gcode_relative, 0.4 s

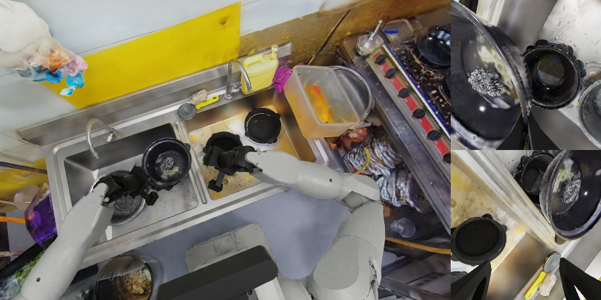R 446 -76 436, 34 40 -85, 55 65 52, 66. L 492 173 366, 22 -41 -88, -44 77 -47, 4. Camera 213 -40 1312, 28 -10 -95, -35 -94 0

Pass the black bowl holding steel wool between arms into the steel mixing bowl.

T1 G91 G1 X-14.5 Y-36.5 Z1.7 A-0.2 B0.5 C-0.2 S79.9
T2 G91 G1 X-8.1 Y69.5 Z-15.2 A-0.2 B-0.6 C6.8 S0.0
